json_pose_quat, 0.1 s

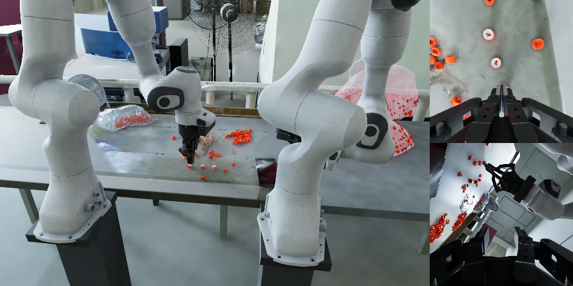R 273 -288 151, 27 96 0, -55 15 82, 36. L 263 23 34, 0 0 -100, -97 25 0, 1. Camera -701 -175 666, 86 10 -50, 12 -99 0
{"right": {"position": [0.273, -0.288, 0.151], "rotation": [0.300, -0.118, 0.697, 0.640], "gripper": 0.036}, "left": {"position": [0.263, 0.023, 0.034], "rotation": [0.001, -0.611, 0.791, -0.002], "gripper": 0.001}}

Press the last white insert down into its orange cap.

{"left": {"position": [0.261, 0.026, 0.035], "rotation": [0.002, -0.608, 0.794, -0.001], "gripper": 0.000}}
